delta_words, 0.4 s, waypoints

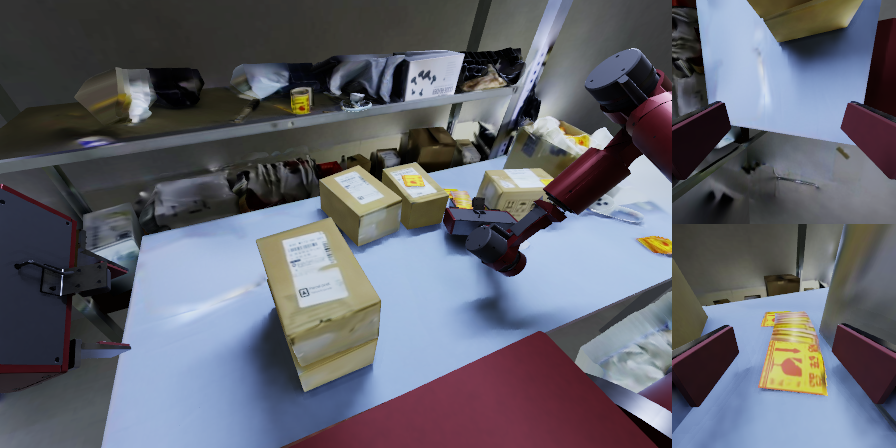R 377 522 665, 8 25 97, 100 1 -9, 76. L -268 307 192, 12 92 37, 35 31 -88, 92. Base. Head -22 42. Camera 556, 0 67 75, 100 0 0

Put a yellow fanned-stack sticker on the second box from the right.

R right 1 down 1 away 3 tipaway 0 L tipaway 0 close 1 E501500
